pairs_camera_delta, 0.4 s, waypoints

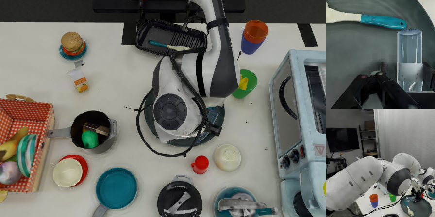R 122 51 870, 32 13 94, 87 35 -34, 56. Camera 826, 0 -45 -89

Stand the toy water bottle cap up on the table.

position x=+2 y=+0 z=-4 rotation rx=-0.4 ry=+1.0 rz=-0.5 grip=-45
